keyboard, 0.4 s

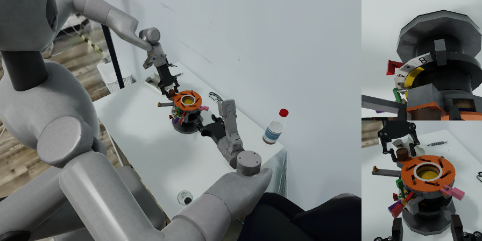R 94 608 488, -32 31 89, 94 0 34, 49. L -39 708 733, 33 87 -37, 74 1 67, 43. Camera 878, 0 78 63, 100 0 0

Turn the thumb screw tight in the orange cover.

L> q16
